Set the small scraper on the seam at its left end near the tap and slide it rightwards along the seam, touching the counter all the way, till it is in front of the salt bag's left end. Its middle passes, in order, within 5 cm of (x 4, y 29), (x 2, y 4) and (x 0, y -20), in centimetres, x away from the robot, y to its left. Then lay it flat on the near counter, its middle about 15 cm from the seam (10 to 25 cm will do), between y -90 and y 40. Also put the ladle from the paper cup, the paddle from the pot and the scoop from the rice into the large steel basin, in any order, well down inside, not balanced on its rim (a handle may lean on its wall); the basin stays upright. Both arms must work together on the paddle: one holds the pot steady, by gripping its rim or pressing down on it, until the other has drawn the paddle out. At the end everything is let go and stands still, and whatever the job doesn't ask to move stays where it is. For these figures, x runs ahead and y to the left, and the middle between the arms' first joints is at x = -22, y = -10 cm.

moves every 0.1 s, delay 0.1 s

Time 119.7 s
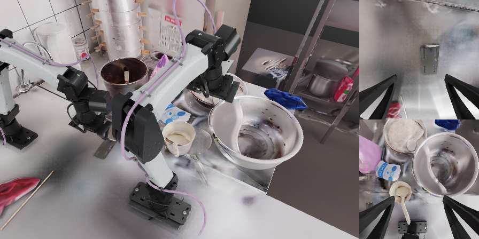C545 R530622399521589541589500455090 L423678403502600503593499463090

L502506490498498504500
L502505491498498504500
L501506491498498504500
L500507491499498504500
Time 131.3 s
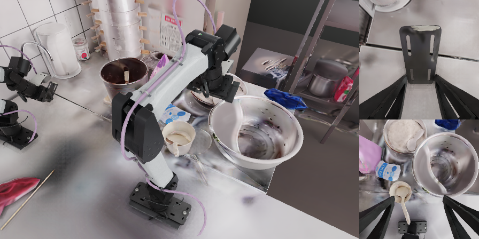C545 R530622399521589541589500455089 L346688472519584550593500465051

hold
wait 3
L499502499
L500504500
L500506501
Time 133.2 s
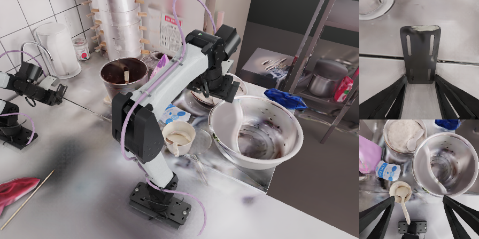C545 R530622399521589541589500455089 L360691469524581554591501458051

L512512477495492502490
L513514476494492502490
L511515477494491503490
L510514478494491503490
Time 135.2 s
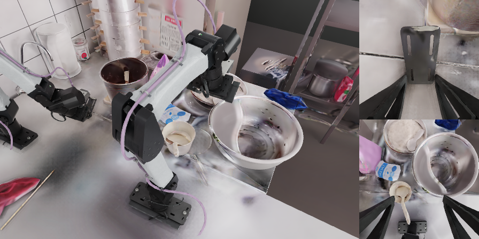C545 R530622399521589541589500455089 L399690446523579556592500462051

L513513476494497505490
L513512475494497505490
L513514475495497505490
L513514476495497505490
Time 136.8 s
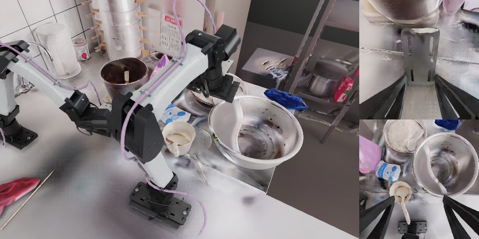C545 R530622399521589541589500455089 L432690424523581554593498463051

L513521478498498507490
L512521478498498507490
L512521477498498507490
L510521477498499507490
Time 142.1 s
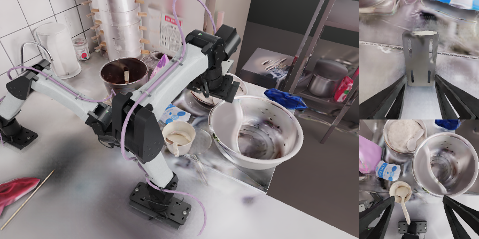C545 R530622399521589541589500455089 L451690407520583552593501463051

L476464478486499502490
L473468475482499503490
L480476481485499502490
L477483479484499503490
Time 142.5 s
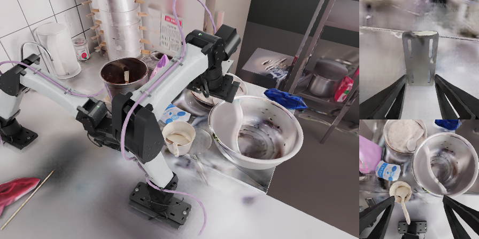C545 R530622399521589541589500455089 L441685401513591539593503464051

L475486476482499504490
L480485480484499502490
L481482476482499502490
L482482475481499502490
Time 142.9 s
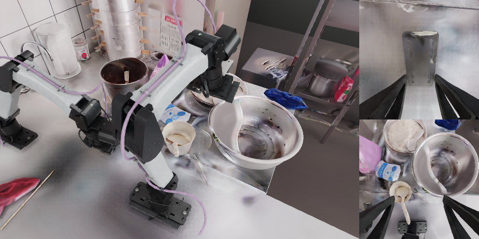C545 R530622399521589541589500455089 L431686394502597523593507464051

L484483478483500501490
L488489481486500500490
L492494484489500498490
L499494488492500496490
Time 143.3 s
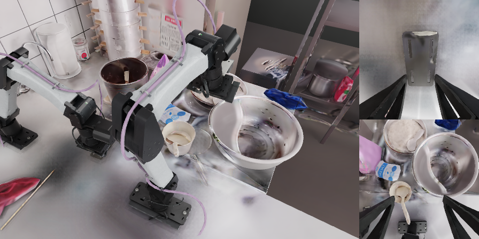C545 R530622399521589541589500455089 L424688389495599512593509464051

L506495492494500494490
L513494494495500492490
L514495496497500491490
L514496498497500492490
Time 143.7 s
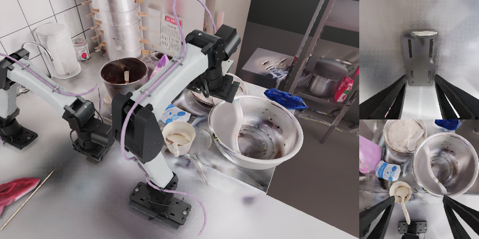C545 R530622399521589541589500455089 L422691388493599509593510464051

L514494498498500492490
L514494498498500492490
L514496499499500493490
L513499499499500493490
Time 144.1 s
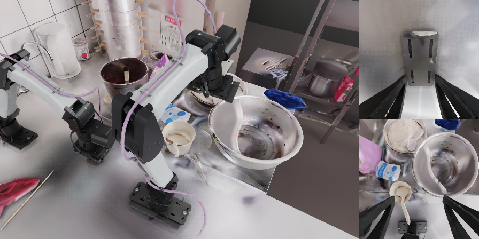C545 R530622399521589541589500455089 L423692388494599508593508464051

L513500499499500493490
L513499499498500494490
L512498500498500494490
L512498499498500494490
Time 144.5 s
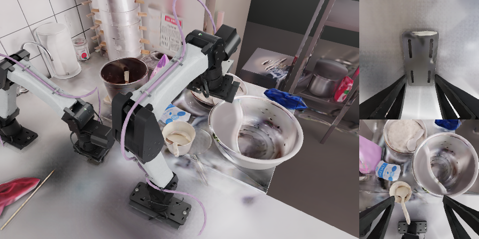C545 R530622399521589541589500455089 L423692388495599509593508464051

L512498499498501494490
L511497499498501495490
L511497499498501495490
L511497499498501495490
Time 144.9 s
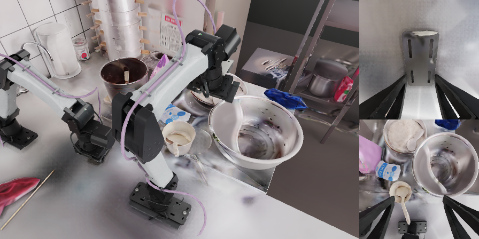C545 R530622399521589541589500455089 L423692388496599509593507464051

L510497498498501495490
L509497498498501496490
L508497499498501496490
L507497499499501497490
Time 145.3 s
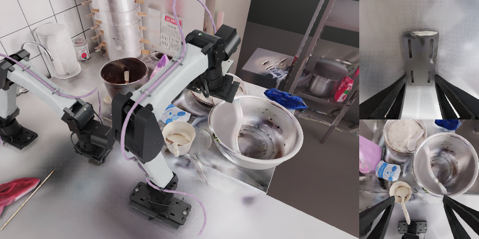C545 R530622399521589541589500455089 L425693387499600508593503464051

L503496501
L501496501
L500496502
L500496502
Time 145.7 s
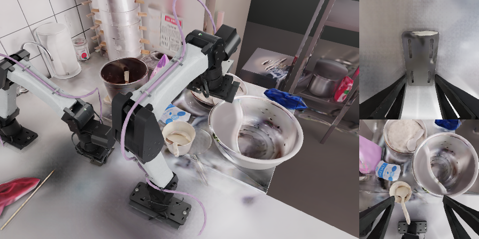C545 R530622399521589541589500455089 L426693387500600507593502463051

L500496502
L500496501
L500496501
L500497500
L500497500
L501497500
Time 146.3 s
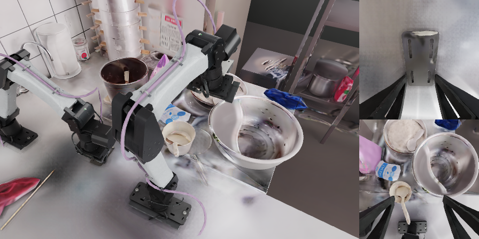C545 R530622399521589541589500455089 L425693387499600507593503463051

L501497500
L501498500
hold
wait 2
L501500500500499499525
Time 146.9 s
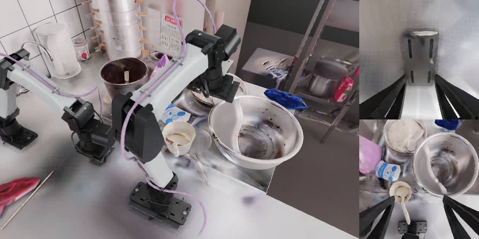C545 R530622399521589541589500455089 L425692387500600507593503463051

L501500500500500499525
L501501500500500500522
hold
hold
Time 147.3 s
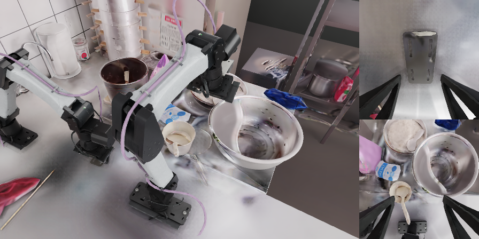C545 R530622399521589541589500455089 L426691387500600507593503463074

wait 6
L500492500
L500483500
L498469503
L494459506
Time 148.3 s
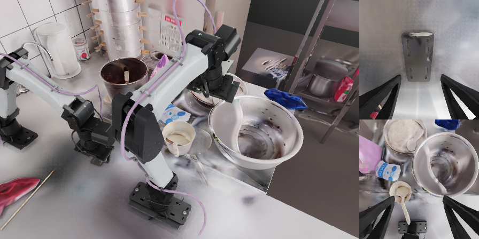C545 R530622399521589541589500455089 L427689386501600507593502463074

L491453509501500500500
R488502509501497500500 L487455518504503498500
R476503519502494500500 L483462526507506496500
R467505526503492499500 L480468534510508496500
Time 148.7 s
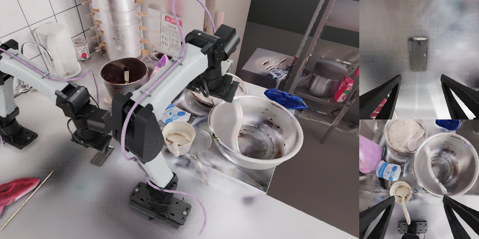C545 R527623401519589541591500458089 L427675389506600507593497463074

R466504527504493499500 L478474539512509496494
R468502527505494498500 L480476541512510495494
R470501528506495498500 L481476542512510494500
R481500520505498498500 L487483531510508496500
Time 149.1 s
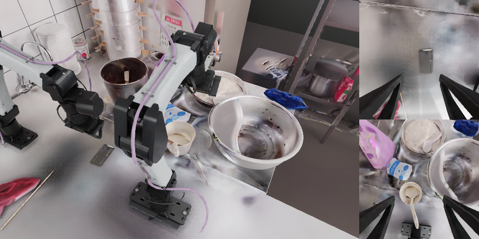C545 R513625411512588546596501471089 L420665402513598515590495456069

R482501520505498499500 L489483530510509495500
R479501522505497499500 L489483531511510495500
R470503528505494499500 L485480538512510494500
R479503522504497499500 L490482529509508494500
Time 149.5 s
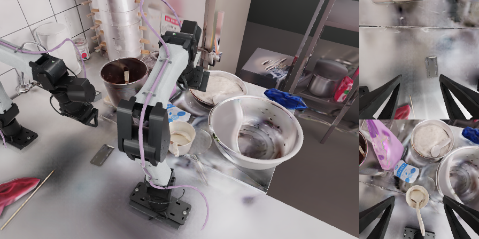C545 R505625416510586550597502478089 L417660410518596521587494450069

R481505523503497499500 L492481529509509493492
R479506525503497499500 L491482530510510494492
R470506530504494499500 L488480537512510493500
R479505524503497499500 L492483527510508494500
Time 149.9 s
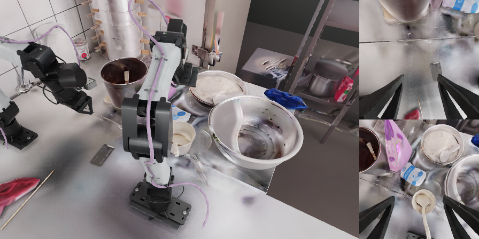C545 R497627423506585552599502485089 L413654419526593525583492444062

R480504524504497499500 L493482527510509494500
R478504526505496498500 L493483529510510494500
R469504531505494499500 L490481537512510493500
R478503524504496499500 L494484527510508494500
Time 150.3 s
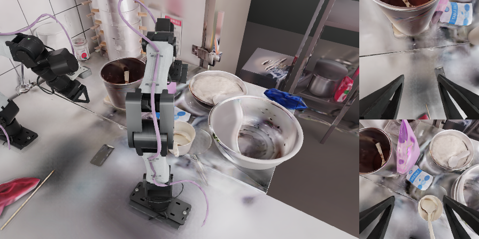C545 R488629430503584555600502492089 L410647429534589530579491439062

R479502526505496499500 L498484526510510493493
R477499529506496499500 L500486529510510494493
R470498534507494499500 L499485535511510493500
R467499538507493499500 L502483535511513490491
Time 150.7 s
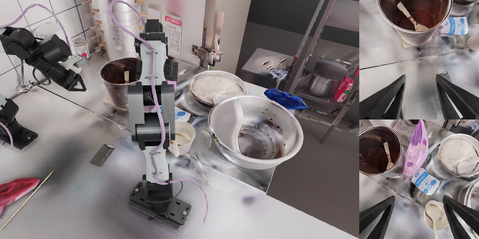C545 R479633437498584555600501501089 L406641441541583537575492434054

R468497539508492499500 L507484533512515489491
R470496538509493500500 L510487531512516489495
R470496539508494500491 L516489530512517489489
R469497540507495500491 L520489530512517488489
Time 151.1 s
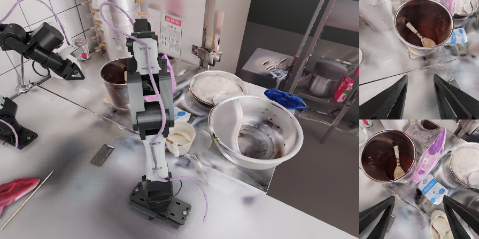C545 R471635446494582557600501508086 L405639451549578540569493428043

R467497542507496500494 L522489531513517486493
R477497531506498500500 L521489521511515488500
R479498531505499500490 L523489521512515487489
R478499533505499500490 L526487524512516486489
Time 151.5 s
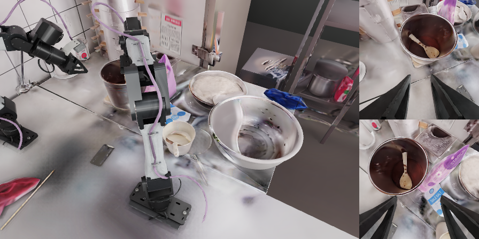C545 R462636455491581558599501513076 L407639461558571541562494422032

R472500540505499500494 L526490532513516485494
R478502529503499500500 L523492523511513488500
R480503529503499500490 L525493522512514488489
R480502532503499500490 L525490524513515487489
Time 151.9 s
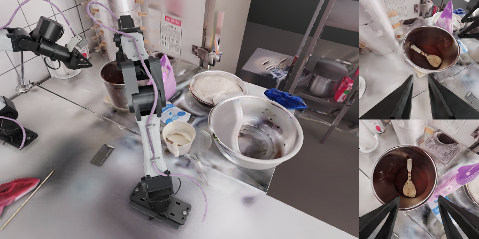C545 R455638466490579560599501516064 L411639471568561540554496416019

R476502536504499500495 L525491530513515486493
R480505526 L521492523512513488500
R483508519500499499490 L519490509509511490500
R487505518500500499490 L515488500508509492500
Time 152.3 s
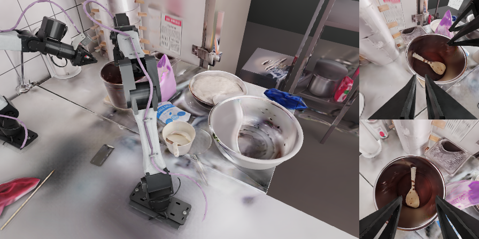C545 R449640474488578561598501518055 L414639478574554539548498412015

R487502519501500500494 L512489499506507494500
R488505515 L510493499505505495500
R490507510 L508494499504505496500
R490507508 L508495499503504496500
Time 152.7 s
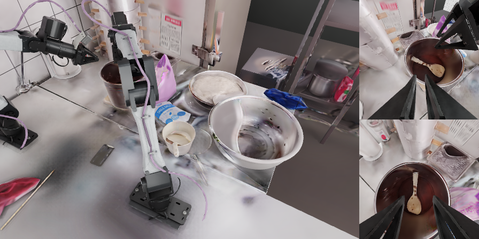C545 R446640479487577562598501519052 L415638478576552539546499411015

R491506508499500499500 L507496499503503497500
R492506507 L505498500502502498500
R492505508 L503499500
R493506507
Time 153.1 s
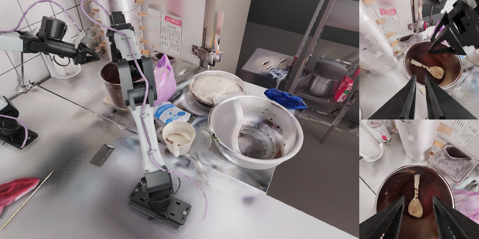C545 R444641482487577562598501520052 L417637478579549538543500410015

R494506505
R495506502
R497505500 L499502499
R497504501 L499502499
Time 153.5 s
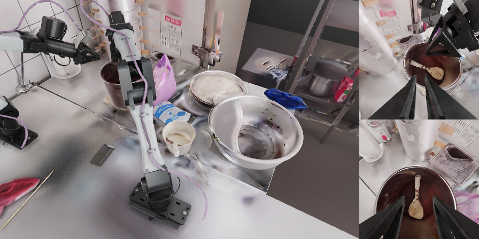C545 R443641482487578561598501520052 L417636478579548538543500410015

R497504501
R497503502
R497503501
R498502501
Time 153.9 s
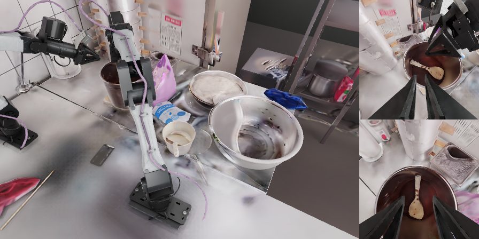C545 R442642483487578561598500520052 L417637478579549538543500410015

hold
hold
hold
hold
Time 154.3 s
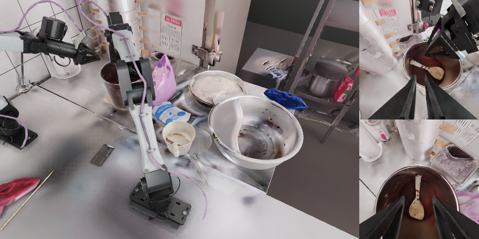C545 R442642483488578561598500519052 L417637478579549538543500410015

R498513504499501500500 L500510498500501500500
R496526508496502499500 L501520495500503500500
R494538511495503499500 L501527493500505500500
R492543512494504499500 L504525494501506499500
R494541507494504499500 L506519497502505497500
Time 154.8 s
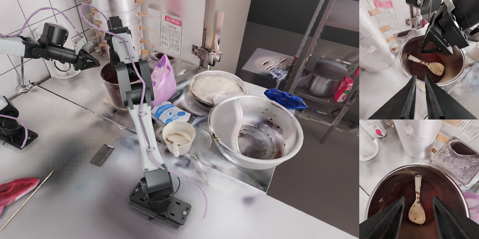C545 R441653485490582557599500517052 L416646476578552535541498409015

R495533506497503500500 L507516499502504497500
R498528503 L506514500503503497500
R499527503 L506513501503502497500
R500527503 L504515500502502498500
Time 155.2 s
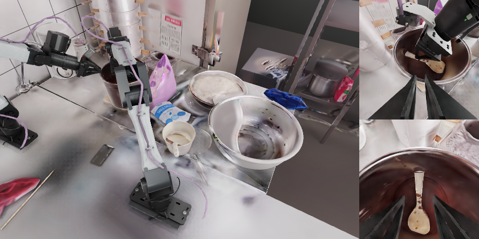C545 R440665486493585553599500514052 L417651476580549534539499408015

R499518504503500501500 L502519500
R498509506505500502500 L501523498
R498500506506500502500 L499523497497501503500
R499500505505500502500 L497526496496501504500
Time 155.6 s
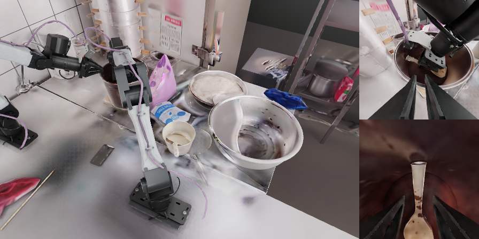C545 R440674486493585552599499514052 L418651477583543536539502408015

R499498504504500501500 L496528496495500505500
R499497504504500501500 L496530495494500506500
R499499503504500501500 L495532494493500507500
R500503501 L494534494493500507500
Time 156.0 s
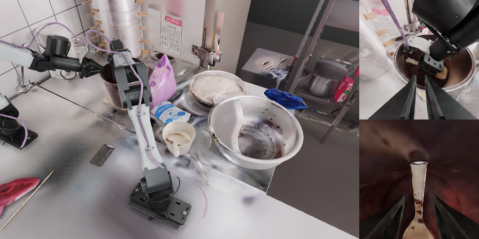C545 R440675487493584554599500514052 L419651477584540536538503408015

R500504500 L493536494493500508500
R500500501 L492537494492500509500
R499495502503500501500 L492537494491500509500
R499493502503500501500 L492537493491500510500
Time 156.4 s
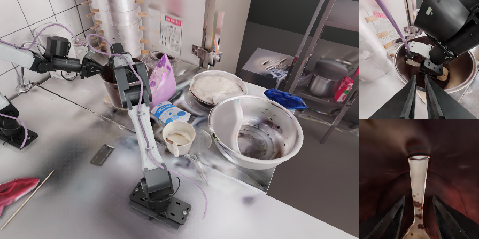C545 R440678486493584553599500514052 L420650478585538536538504407015

R500493501 L492537492491500510500
R500493501 L491537491490500510500
R500494500502500501460 L491537492490499510500
R500493500502500501460 L491536492490499510500
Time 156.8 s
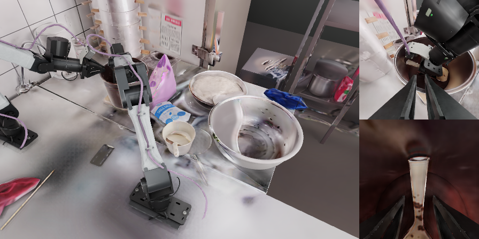C545 R440679487493584554599500514034 L420650478585537536538504407015

R500491500502500501466 L491536492490499511500
R500490501502500501484 L491536493490499511500
R500490501502500501485 L491536493490499511500
R499491501501500501485 L491536493490499510500
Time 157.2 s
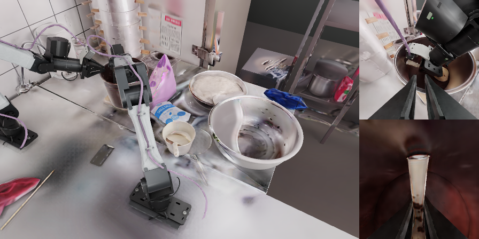C545 R440678486493584554599500514015 L420650478586537536538504407015

R499493501501500501485 L491535493490499510500
R499496501 L490536493490499510500
R500497500 L490536493490499511500
R500498500 L490536493490499511500
